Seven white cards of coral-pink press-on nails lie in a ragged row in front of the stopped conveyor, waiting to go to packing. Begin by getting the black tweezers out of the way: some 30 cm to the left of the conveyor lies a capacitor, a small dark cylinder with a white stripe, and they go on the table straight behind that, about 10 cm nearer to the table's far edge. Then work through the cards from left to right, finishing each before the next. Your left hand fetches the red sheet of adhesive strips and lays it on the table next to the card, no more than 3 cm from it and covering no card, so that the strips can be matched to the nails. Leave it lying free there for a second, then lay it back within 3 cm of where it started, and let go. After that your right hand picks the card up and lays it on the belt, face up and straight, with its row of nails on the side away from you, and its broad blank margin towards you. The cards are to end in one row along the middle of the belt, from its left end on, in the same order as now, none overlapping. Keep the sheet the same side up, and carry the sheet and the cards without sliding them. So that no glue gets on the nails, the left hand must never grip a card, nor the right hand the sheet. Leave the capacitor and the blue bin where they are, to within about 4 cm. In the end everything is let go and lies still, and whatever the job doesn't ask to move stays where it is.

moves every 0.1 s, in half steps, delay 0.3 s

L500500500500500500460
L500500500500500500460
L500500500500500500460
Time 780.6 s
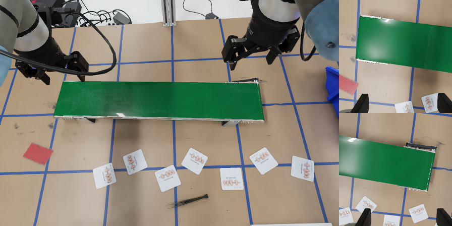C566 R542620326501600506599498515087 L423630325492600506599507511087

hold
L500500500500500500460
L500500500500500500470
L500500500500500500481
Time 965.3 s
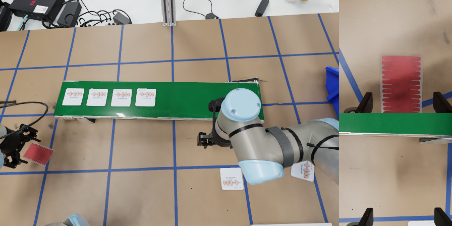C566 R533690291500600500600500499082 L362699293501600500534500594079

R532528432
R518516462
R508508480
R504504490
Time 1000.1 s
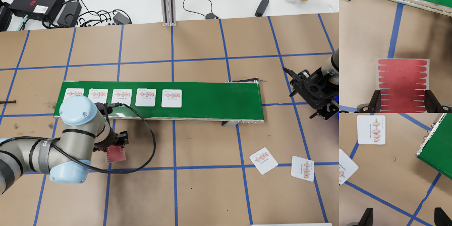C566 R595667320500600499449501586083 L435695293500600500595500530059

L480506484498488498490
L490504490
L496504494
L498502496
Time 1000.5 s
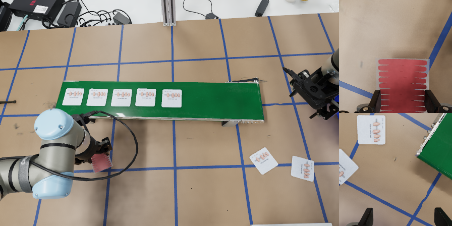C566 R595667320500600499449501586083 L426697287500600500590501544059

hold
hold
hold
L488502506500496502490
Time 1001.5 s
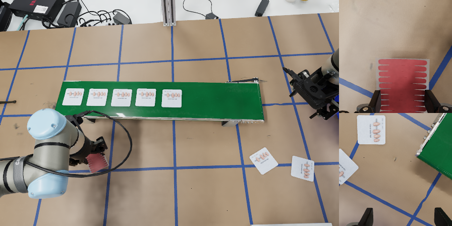C566 R595667320500600499449501586083 L418698289500600499585500553059

L274508519500426500490
L278508501500428502490
L286508489500430502490
L322506485502442502490
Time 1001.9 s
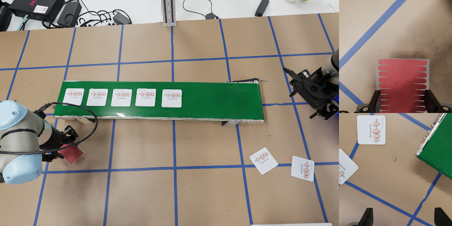C566 R595667320500600499449501586083 L393699295501600499565500576059

L376504486502460500490
L424502490502476500490
L460500496500488500490
L480500498
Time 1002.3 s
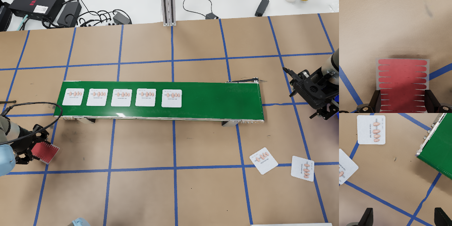C566 R595667320500600499449501586083 L367700294500600500539500592059

L490500500
L494500500
L496500502
hold
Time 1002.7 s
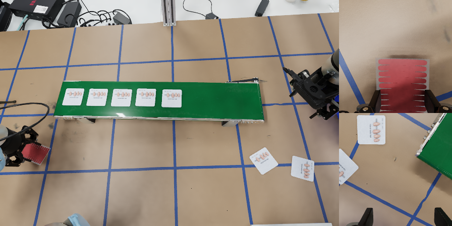C566 R595667320500600499449501586083 L362700293501600500534500594059

hold
hold
hold
L502514500
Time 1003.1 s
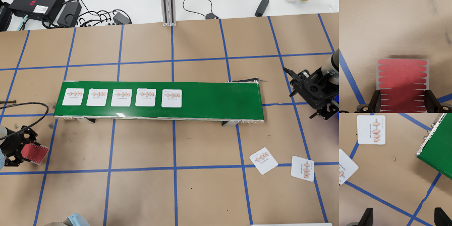C566 R595667320500600499449501586083 L362700293500600500534500594059

L502540500
L502552500
L502548498
L502534498
L502520498
L502510498
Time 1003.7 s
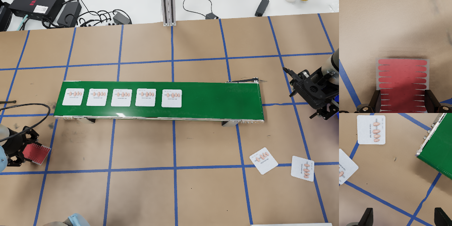C566 R595667320500600499449501586083 L362704294500600500534500594059

L502506498
hold
hold
hold
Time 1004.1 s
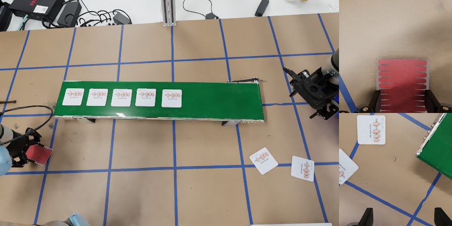C566 R595667320500600499449501586083 L362706293500600500534500594059

L500498500500500500520
L500498500500500500520
L500486500500500500520
L500474500500500500520
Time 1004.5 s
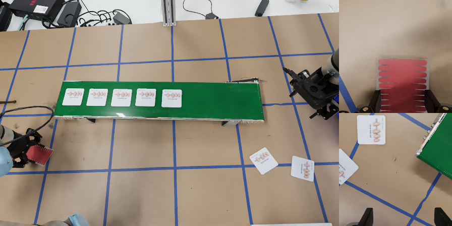C566 R595667320500600499449501586083 L362707293500600500534500594059

L498462500500500500510
L498454502
L498450502
L498462502
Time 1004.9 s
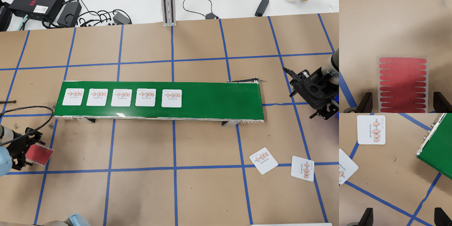C566 R595667320500600499449501586083 L362705293500600499534501594079

L498472502
L498484502
L498490502
L496494502
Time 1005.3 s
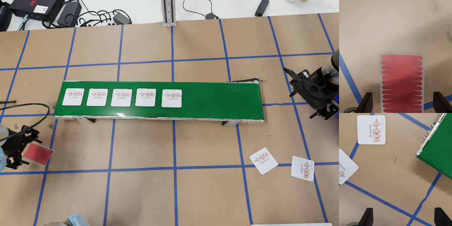C566 R595667320500600499449501586083 L362701293501600499534501594079

L496496502
L498498502
hold
hold
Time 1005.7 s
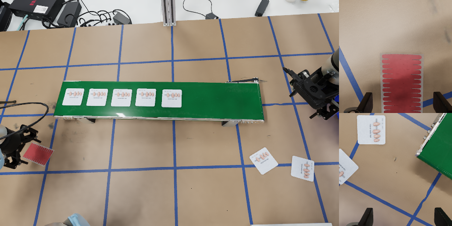C566 R595667320500600499449501586083 L362699293501600499534501594079

hold
R494510492
R478534472
R454570440
R430606404500502500500
R410636368
R399650340502504500500
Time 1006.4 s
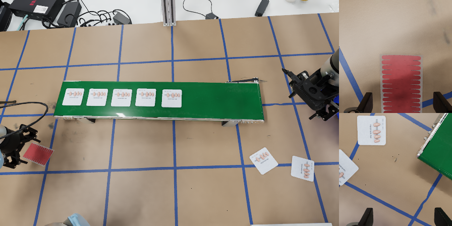C566 R594669319500600499449501586083 L362699293500600499534500594079

R399650328
R409632334
R430602364
R454568406
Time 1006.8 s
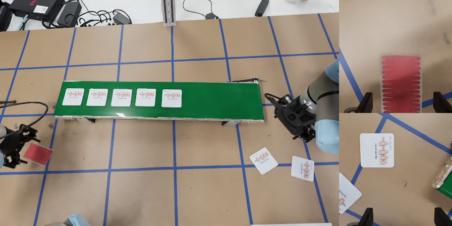C566 R585683305500600499450501587083 L362699293500600500534500594079

R474540444
R486520470
R494508486
R496504494
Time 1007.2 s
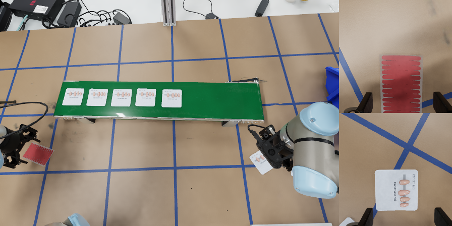C566 R576697288500600500451500587083 L362699293500600500534500594079

R498502496
hold
hold
hold
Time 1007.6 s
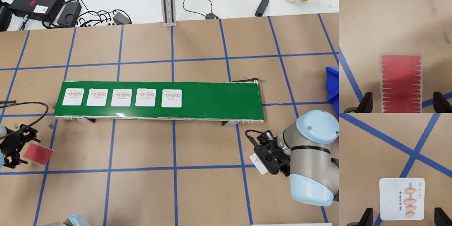C566 R575699286500600500451500587083 L362699293500600499534500594079

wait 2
R500518502
R496554502
R496572500
R496566498
R496546496
R498528496
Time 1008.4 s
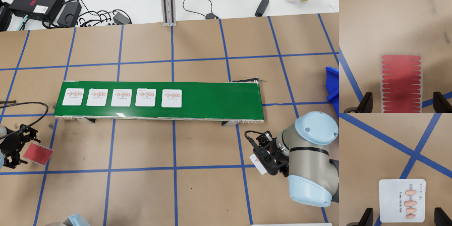C566 R574701286500600500451500587083 L362699293500600499534500594079

R498514498
R500508498
R500504500
hold
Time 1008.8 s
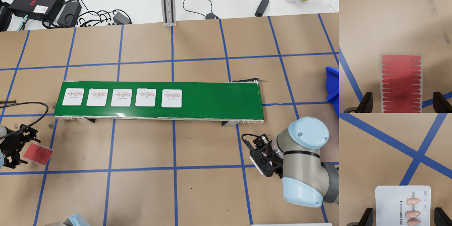C566 R574707285500600500451500587083 L362699293500600499534500594079

hold
hold
R500498500500500498480
R500498500500500498480
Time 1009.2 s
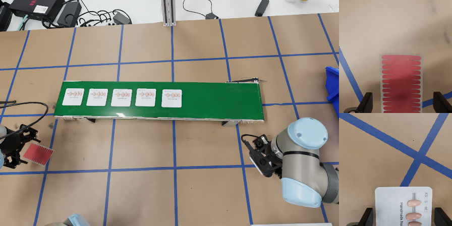C566 R574708285500600500451500587083 L362699293500600499534500594079

R500498500500500498480
hold
R500500502500500500491
R500500502500500500491
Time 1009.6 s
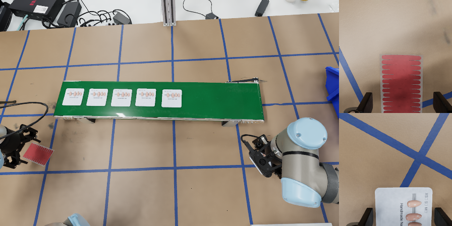C566 R574708285500600500451500587077 L362699293500600499534500594079

R500488500500500500491
R500476500
R500464500
R500458500
R500454500
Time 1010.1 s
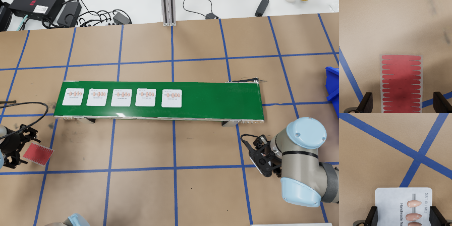C566 R574708285500600500451500587072 L362699293500600499534500594079

R500452500
R500452500
R500450500
R500460498
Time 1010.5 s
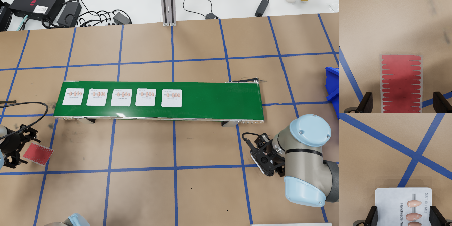C566 R574702285500600500451500587072 L362699293500600499534500594079

R500472498
R500484498
R500492500
hold
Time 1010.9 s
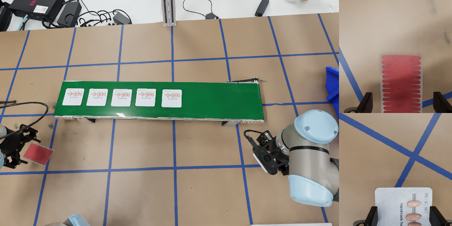C566 R574697285500600500451500587072 L362699293500600499534500594079

hold
hold
hold
R498498506500502500490
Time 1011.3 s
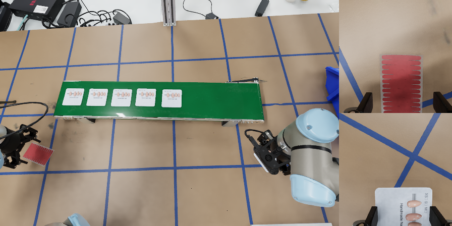C566 R574696285500600500451500587072 L362699293500600499534500594079

R492490520500506500490
R482478542500512500490
R466464566500520500490
R450448592500526500490
R430436612500534500490
R410426628500538500490
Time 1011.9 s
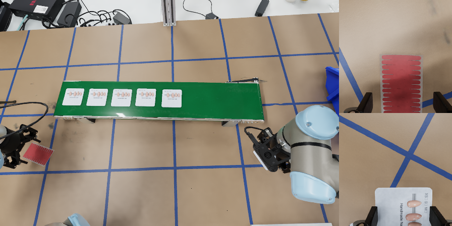C566 R573694288500600500453500588072 L362699293500600499534500594079

R390420638500544500490
R370416640500546500490
R356414636500548500490
R344418627500546500490
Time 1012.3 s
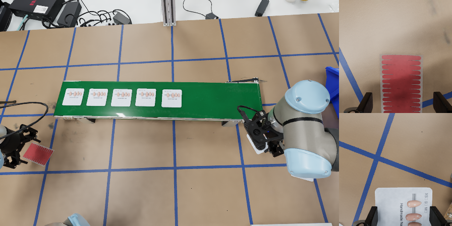C566 R564686302500600500467500594072 L362699293500600499534500594079

R340422613500544500490
R344430597500542500490
R356440578500536500490
R376452560500530500490
